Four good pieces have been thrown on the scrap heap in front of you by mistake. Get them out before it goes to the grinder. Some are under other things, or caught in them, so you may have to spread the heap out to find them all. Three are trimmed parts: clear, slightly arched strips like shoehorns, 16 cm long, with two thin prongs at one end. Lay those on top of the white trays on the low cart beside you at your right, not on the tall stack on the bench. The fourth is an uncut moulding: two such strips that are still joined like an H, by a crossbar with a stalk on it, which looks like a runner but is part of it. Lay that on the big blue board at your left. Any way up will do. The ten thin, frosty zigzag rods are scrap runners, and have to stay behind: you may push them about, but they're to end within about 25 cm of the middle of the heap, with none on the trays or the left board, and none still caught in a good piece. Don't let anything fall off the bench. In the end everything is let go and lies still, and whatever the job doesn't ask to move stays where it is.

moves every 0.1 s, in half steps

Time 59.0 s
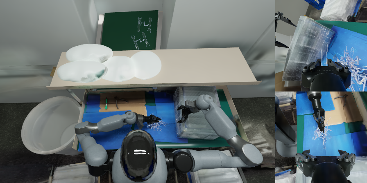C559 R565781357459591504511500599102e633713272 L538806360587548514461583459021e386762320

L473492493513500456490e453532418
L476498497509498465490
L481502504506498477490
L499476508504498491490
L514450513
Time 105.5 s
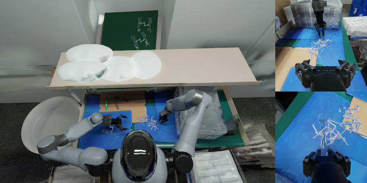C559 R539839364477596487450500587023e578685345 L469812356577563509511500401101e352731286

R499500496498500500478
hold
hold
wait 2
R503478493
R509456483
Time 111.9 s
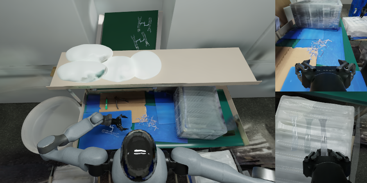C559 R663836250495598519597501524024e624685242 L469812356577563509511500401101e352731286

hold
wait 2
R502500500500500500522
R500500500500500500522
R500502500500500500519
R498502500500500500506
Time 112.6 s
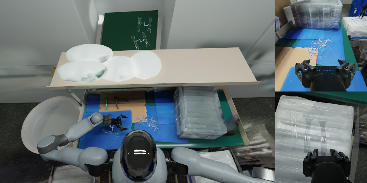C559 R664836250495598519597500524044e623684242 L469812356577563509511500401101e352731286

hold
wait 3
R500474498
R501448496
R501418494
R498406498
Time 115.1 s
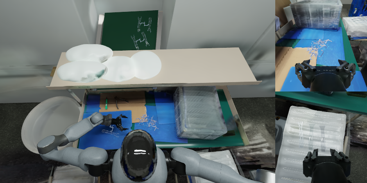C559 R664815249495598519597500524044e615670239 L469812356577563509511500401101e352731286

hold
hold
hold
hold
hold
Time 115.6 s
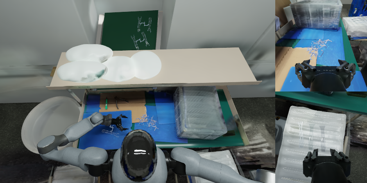C559 R664815249495598519597500524044e615670239 L469812356577563509511500401101e352731286

done
